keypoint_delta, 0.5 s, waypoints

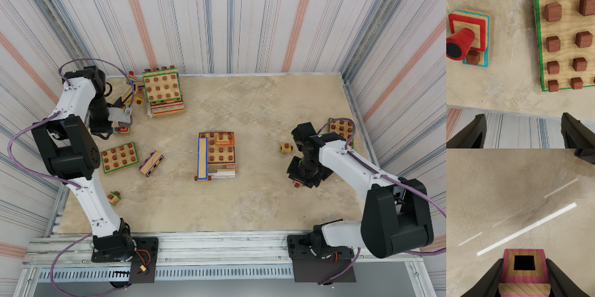R 251 790 319, 1 100 0, 87 -1 -50, 30. L -430 740 497, -22 98 -4, 23 1 -97, 59. Camera 845, -1 87 49, 100 1 0

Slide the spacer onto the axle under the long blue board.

R491520510525500492472501522 L500500500501500496499500504
